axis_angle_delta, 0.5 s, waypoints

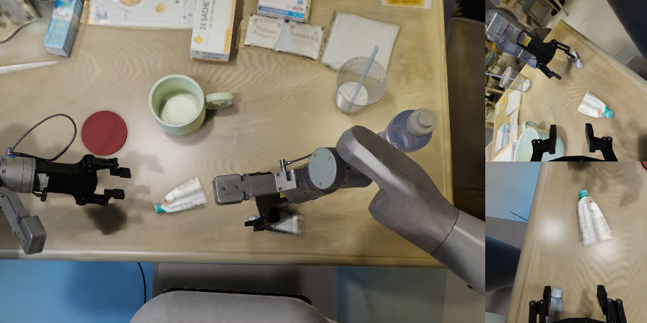R 265 -9 59, -11 52 -85, 98 18 -2, 62. L 285 214 131, 1 -90 -43, -67 32 -68, 39. Camera 132 1 1109, 20 0 -98, 2 -100 0

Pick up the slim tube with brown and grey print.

right position: -2.9 -7.6 0.5; rotation: -0.52 -0.14 -0.84 13.4; gripper: 5.9
left position: 0.0 0.0 0.0; rotation: -0.57 0.52 0.64 0.3; gripper: 4.0
